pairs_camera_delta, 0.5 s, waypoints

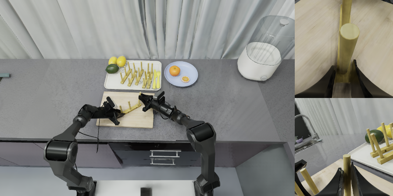R -34 -7 1019, -83 -45 32, 53 -48 70, 8. L -150 89 1038, 61 8 79, 53 70 -48, 18. Camera 942, -3 -56 -83

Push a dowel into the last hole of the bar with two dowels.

R: position x=+0 y=+8 z=+8 rotation rx=+0.0 ry=+0.0 rz=-0.4 grip=-8 | L: position x=+4 y=+4 z=-1 rotation rx=-0.6 ry=+1.1 rz=+1.2 grip=-18
